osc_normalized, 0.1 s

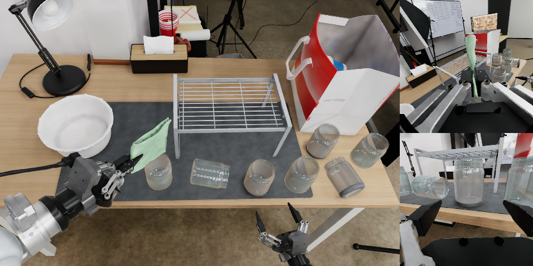R 470 -242 44, 97 25 1, 25 -97 -3, 101. L 476 102 327, 70 -70 -15, -72 -69 -7, 7. Camera 153 14 857, 58 -6 -81, -5 -100 4

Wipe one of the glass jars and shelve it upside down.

[0.020, 0.009, -0.007, -0.008, 0.001, 0.007, -1.00, -0.004, -0.004, 0.001, 0.043, -0.044, -0.015, 1.00]
